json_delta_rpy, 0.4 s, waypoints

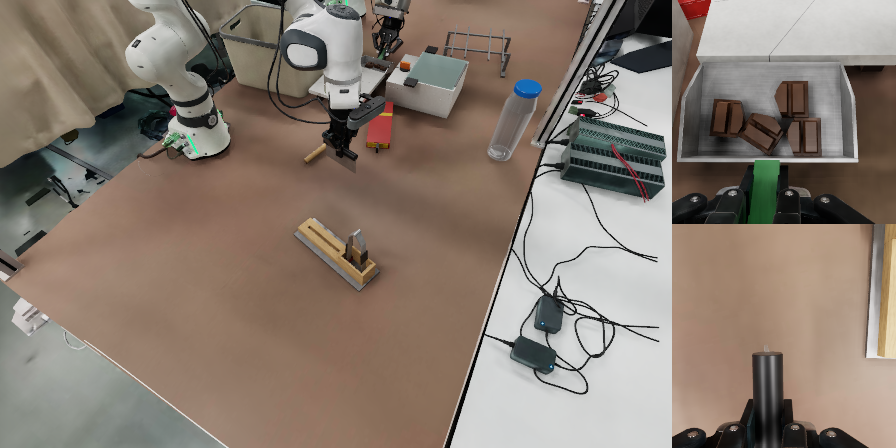R 495 -487 158, 3 -9 -100, -23 -97 8, 21. L 318 177 42, -1 -62 -79, -100 2 0, 19. Camera 862 -1147 851, -31 50 -81, 88 48 -3

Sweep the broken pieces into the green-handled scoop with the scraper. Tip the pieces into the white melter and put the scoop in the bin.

{"right": {"position": {"x": 23.9, "y": -77.2, "z": -7.6}, "rotation": {"roll": -1.3, "pitch": -0.1, "yaw": -0.4}, "grip": 0.00}, "left": {"position": {"x": 0.2, "y": 0.4, "z": 0.8}, "rotation": {"roll": -0.6, "pitch": 0.2, "yaw": 0.3}, "grip": 0.00}}
